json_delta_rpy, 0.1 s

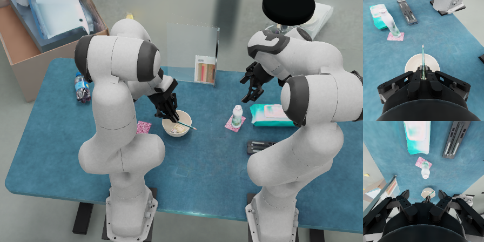R 381 -133 203, -3 50 -87, -100 -5 0, 85. L 331 120 82, -23 -50 -84, -91 42 0, 7. Camera -701 26 1492, 58 4 -81, 6 -100 0

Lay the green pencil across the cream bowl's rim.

{"left": {"grip": 0.00}}
